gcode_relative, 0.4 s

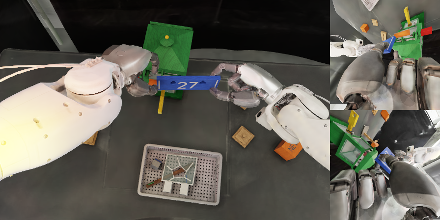R 524 -100 253, 0 88 -48, -100 1 0, 8, tips -43 -85 194, -41 -100 193, -25 -77 96, -5 -80 91, 13 -87 82. L 521 43 294, 3 -34 -94, 100 6 1, 29, tips -46 76 196, -44 113 195, -25 77 98, -4 79 93, 14 85 83. Camera 237 13 950, 30 0 -95, 1 -100 0

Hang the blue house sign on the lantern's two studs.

T1 G91 G1 X0.0 Y0.0 Z0.0 A0.0 B0.0 C0.0 S0.0
T2 G91 G1 X-0.2 Y9.6 Z15.3 A0.0 B0.0 C0.0 S31.8
